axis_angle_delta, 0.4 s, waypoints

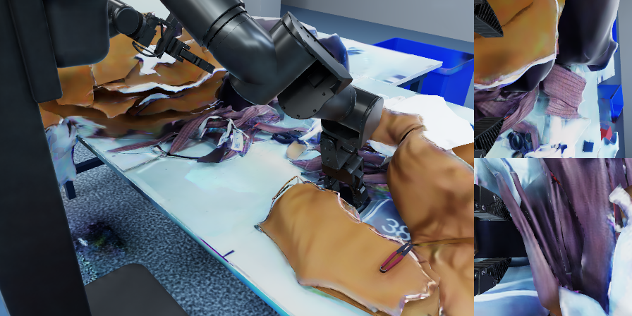R 455 -375 25, 37 4 -93, 11 -99 0, 51. L 479 223 214, 80 -13 -59, -16 -99 -1, 105. Camera -326 -849 657, 57 65 -51, 75 -66 0

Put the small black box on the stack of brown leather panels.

right position: 1.0 0.0 1.2; rotation: 0.08 -1.00 0.01 6.3; gripper: 1.0
